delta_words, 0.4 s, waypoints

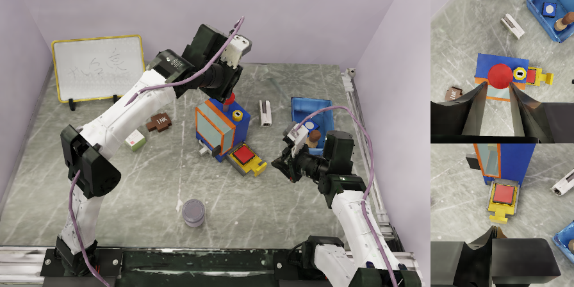R 197 797 426, -69 44 58, 64 -1 77, 0. L 49 669 573, 51 66 55, 74 0 -68, 34. Camera 938, 3 86 52, 100 -4 0

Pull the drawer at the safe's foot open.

R right 0 tipaway 0 L left 72 down 109 near 64 tipaway 10 cw 5 tipright 11 open 1
